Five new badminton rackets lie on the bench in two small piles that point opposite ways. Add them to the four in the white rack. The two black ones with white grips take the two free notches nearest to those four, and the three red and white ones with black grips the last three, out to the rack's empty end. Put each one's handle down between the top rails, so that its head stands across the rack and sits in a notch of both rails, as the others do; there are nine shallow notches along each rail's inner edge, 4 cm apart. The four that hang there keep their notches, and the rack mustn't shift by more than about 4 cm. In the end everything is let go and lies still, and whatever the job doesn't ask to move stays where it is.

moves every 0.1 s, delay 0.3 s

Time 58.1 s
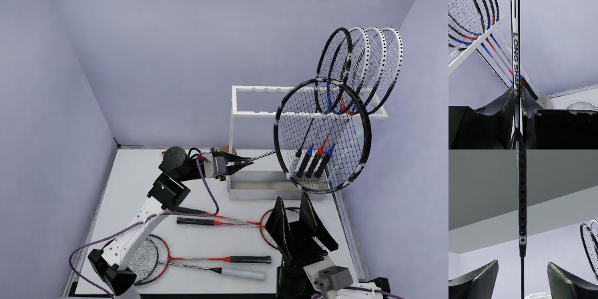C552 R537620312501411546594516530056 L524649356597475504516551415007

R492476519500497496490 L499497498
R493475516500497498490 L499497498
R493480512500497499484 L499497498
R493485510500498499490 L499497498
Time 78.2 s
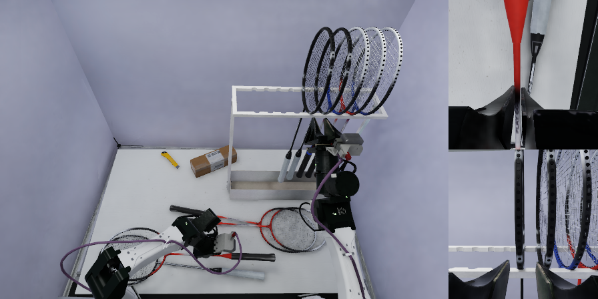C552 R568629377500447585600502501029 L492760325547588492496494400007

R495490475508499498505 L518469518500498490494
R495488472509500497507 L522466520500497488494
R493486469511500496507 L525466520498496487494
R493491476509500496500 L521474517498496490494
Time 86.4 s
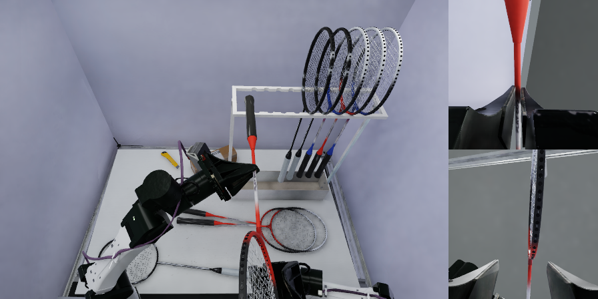C552 R521633276464417457592461499055 L519614328584473547464408513007

R492465488501499499491 L502502502
R491473487500498499485 L502502501
R493479490500499499490 L502502501
R496486496500500500476 L502501501
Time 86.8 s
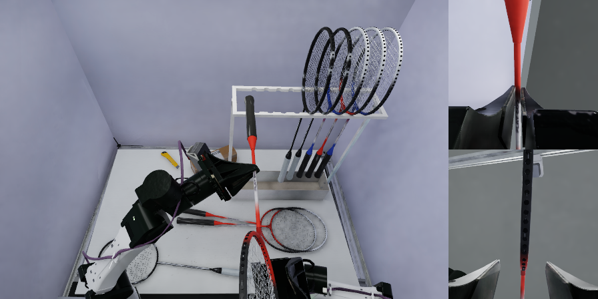C552 R522623274466417456593463500046 L519615328584474547464408513007

R498490499500501500481 L502501501
R499493501500501500489
R502494501 L502501501
R502494500
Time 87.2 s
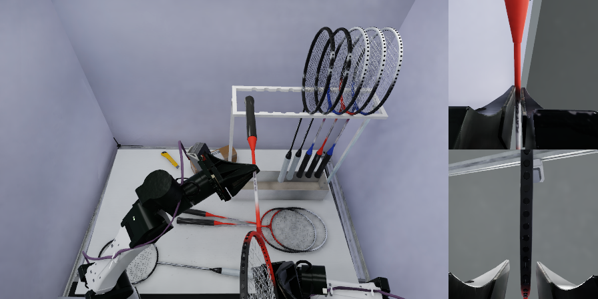C552 R518619272466417455592461502019 L519615328584474547464408513007

R501494500 L502501501
R502495500500501500482
R502496500500500500482
R500499501499500500492
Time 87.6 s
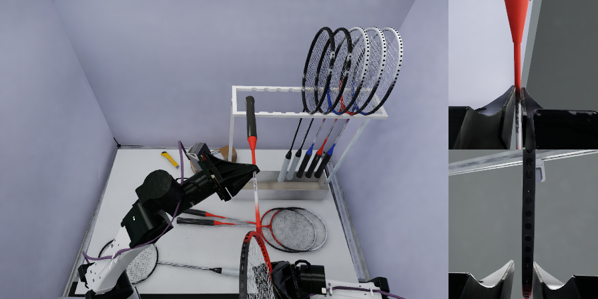C552 R518619272466418455592461502019 L519615328584474547464408513007

R499500500499499499495
R499500500499499499495
R499500500500499499495
hold
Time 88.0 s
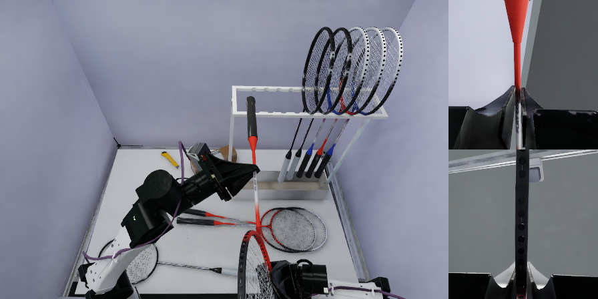C552 R519618272466417455592462500007 L519615328584474548464408514007

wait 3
R499501500500499499515
R499501500500499499515
R499501500500500500513
R502500500 L498498499
R503500500 L495496497
R503500500 L495495497
R502499501498502502500 L495495497
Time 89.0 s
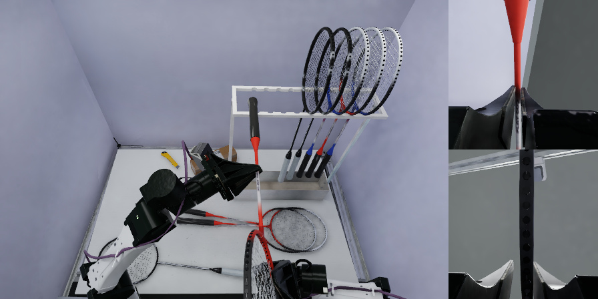C552 R518618272465418456592460502020 L521616329585475547466407513007

R501498503496503501500 L495495497
R500498504495503501500 L495496497
R501497504495504501500 L495496497
R501498504496503501494 L495496497
R501498503498503501494 L495496497
R501499502 L495496497
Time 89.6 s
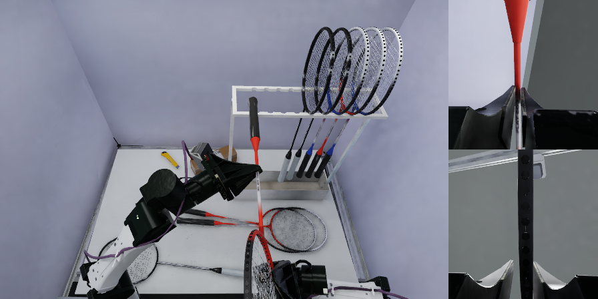C552 R518618272465416459592461503020 L521616329585475547466407513007

L495496498
L496496498
L497497498
R500500500499501500486 L498498499
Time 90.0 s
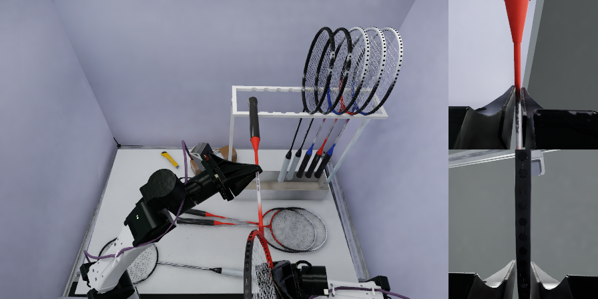C552 R518617273465415460592461502015 L521616329585475547465407513007

R501500500500501500486
R500500500500500499494
R499500500499499499495
R499501500499499499495
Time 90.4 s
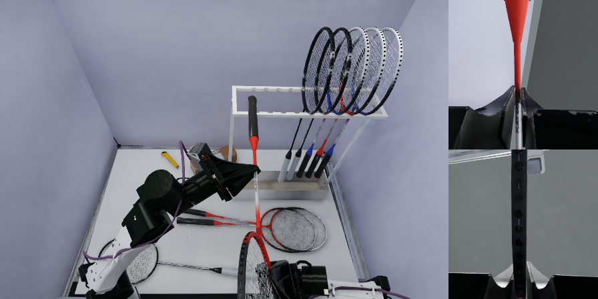C552 R518617273465415461593462500006 L520615328584474547465407513007

hold
hold
hold
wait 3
L500499501501500500538
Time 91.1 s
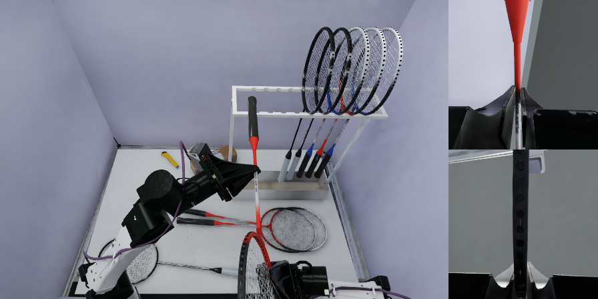C552 R519617273465415461592462500006 L520615328584475547465407513007

L500499501501500500538
L500500501501500500532
R503500498 L504504502
R505499498503501503495 L505507502
R505499498503501503495 L505508502
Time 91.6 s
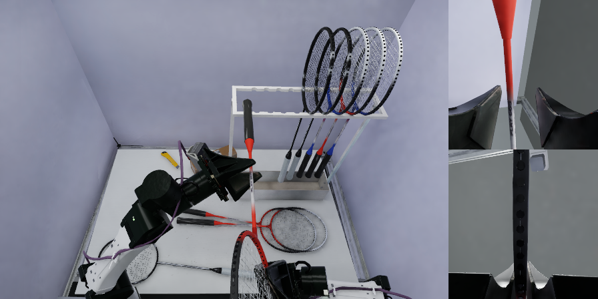C552 R517618274463415463591459503006 L519613327584472547463408512044

R505499498503501503495 L505507503
R504499497503501503495 L499507499
R503500497503501502495 L491505494501500501500
R502500497 L483507489500500500500
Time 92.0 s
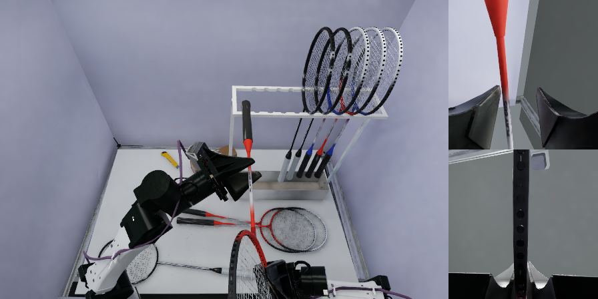C552 R517617274463415463591460503006 L519614328584473547463408513044

R500501497 L472504484
R501495502500499500495 L464499477503501498500
R502490506497497499495 L461498475504501497500
R507480513495496500495 L466505476507502501500
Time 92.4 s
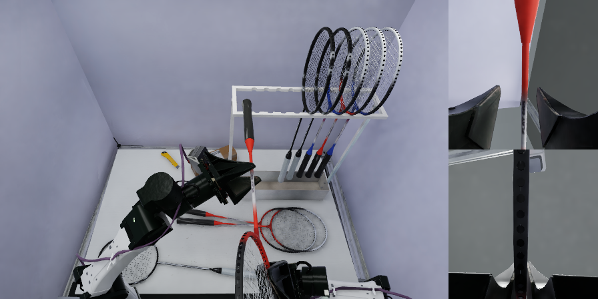C552 R518617273465415461592461503006 L518620327585478548467407515044

R513470516493495502495 L474517479510502505500
R520460520491494504495 L483528483513502510500
R522458522489493504495 L490535486515503513500
R521458526487493503495 L495538488517503515496
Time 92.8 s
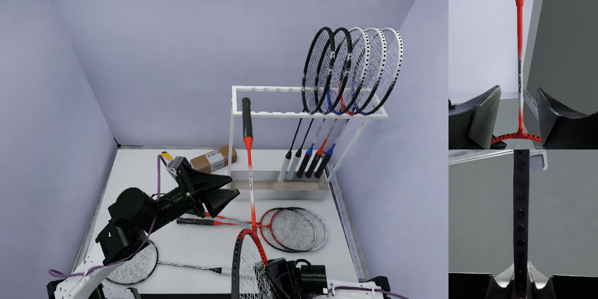C552 R518615276465414463592461503006 L505620319585474546466407512044

R519459529486493502495 L497539489518503516500
R517461531484493501495 L499540490519504516495
R516462533484492501495 L499540491519504516500
R515464534483491501495 L499541493520504517500
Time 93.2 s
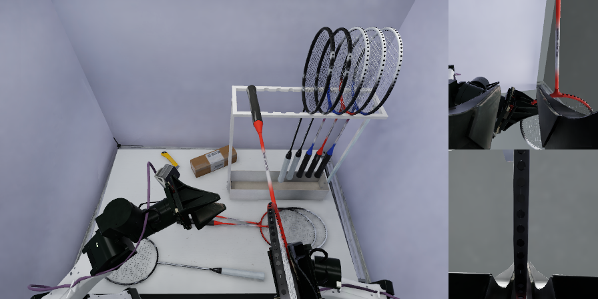C552 R527602280474410466595469508006 L501631315589480541478403501041

R516464535482491501495 L500542493520504517500
R516466536481490502495 L501543494520504517500
R516467537481490502495 L501546495519504517500
R517469539480490503495 L501547497518505517500
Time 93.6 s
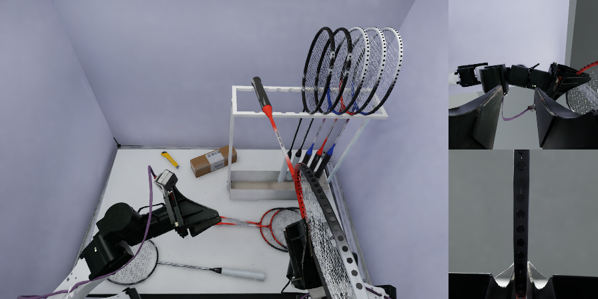C552 R534591288480406473596476513006 L499642312592486536491402484039

R517470540480490503495 L501548499518505517500
R518473542479489503495 L501549499517505518500
R518476544478489504495 L501550499517505518500
R518480547477488504495 L500550499517505518500
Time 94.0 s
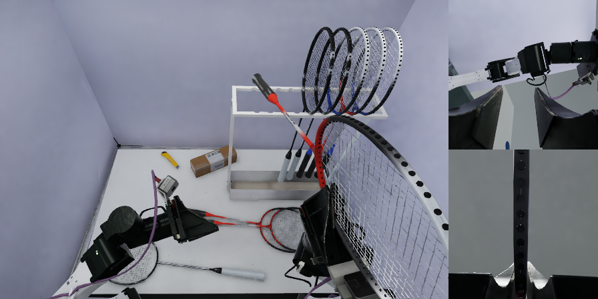C552 R542579297488402485597485520006 L499655311595494530504406466039

R518482548477488505495 L498551500517505517500
R519487551477488506495 L498551501517505517500
R519490552476488507495 L497550501516506517500
R519496553476488507495 L497549502516506517500
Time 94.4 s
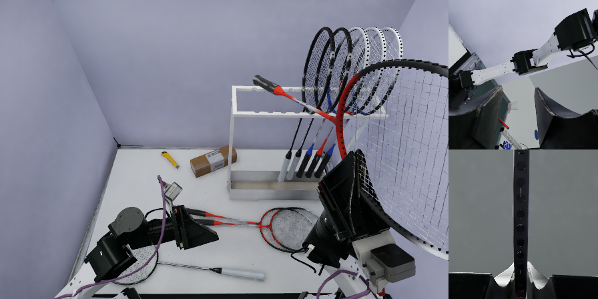C552 R550572306495400496597494525006 L499666310597501526514413452039

R520500553476489508495 L497550502516506517500
R518505550479491507495 L496551502516506516500
R517507547481493507495 L495551502515507516500
R510511547484495506495 L494550502515507516500
